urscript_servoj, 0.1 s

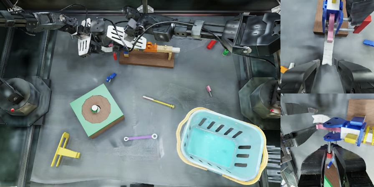R joints -21 33 -15 8 42 70, 190 110 92, 9 50 -86, -6 -86 -50, 4. L joints 51 5 43 -53 30 95, 228 176 37, 1 -54 -84, -100 0 -1, 30. Camera -248 -5 862, 32 2 -95, 2 -100 -2
servoj([-0.3664, 0.5709, -0.2683, 0.1377, 0.7332, 1.2235]) # right
rq_move(238) # right
servoj([0.8930, 0.0840, 0.7514, -0.9322, 0.5185, 1.6578]) # left
rq_move(133) # left

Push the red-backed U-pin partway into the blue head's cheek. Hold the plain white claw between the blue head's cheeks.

servoj([-0.3664, 0.5711, -0.2684, 0.1370, 0.7321, 1.2235]) # right
rq_move(255) # right
servoj([0.9303, -0.0034, 0.7579, -0.8351, 0.5952, 1.5706]) # left
rq_move(132) # left
